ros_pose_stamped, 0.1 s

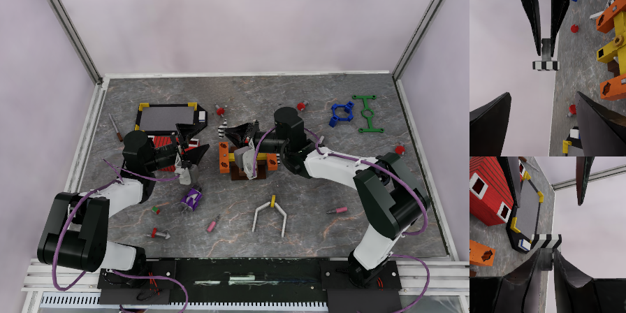R 345 50 195, 17 97 -18, 42 9 90, 11. L 335 119 197, 38 -93 -5, -39 -11 -92, 65. Camera -172 6 956, 50 3 -86, 1 -100 -3
right_pose: {position: {x: 0.3454, y: 0.0496, z: 0.1952}, orientation: {x: -0.223, y: -0.734, z: -0.637, w: 0.076}}
right_gripper: {position: 0.0114}
left_pose: {position: {x: 0.3354, y: 0.1195, z: 0.1967}, orientation: {x: 0.280, y: -0.668, z: 0.689, w: 0.008}}
left_gripper: {position: 0.0650}

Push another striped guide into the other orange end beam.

right_pose: {position: {x: 0.3469, y: 0.0495, z: 0.1970}, orientation: {x: -0.223, y: -0.733, z: -0.638, w: 0.073}}
right_gripper: {position: 0.0000}
left_pose: {position: {x: 0.3356, y: 0.1196, z: 0.1969}, orientation: {x: 0.280, y: -0.668, z: 0.689, w: 0.008}}
left_gripper: {position: 0.0656}
